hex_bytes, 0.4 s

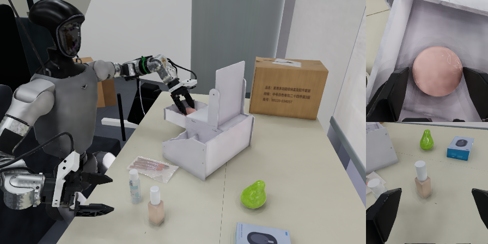R -162 423 446, 91 31 26, 25 7 -97, 80. L 25 474 975, 52 79 -34, -50 -4 -86, 60. Camera 566, 0 48 88, 100 0 0

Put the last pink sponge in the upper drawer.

8008008008008008000008BE7A26428318097EC3B3
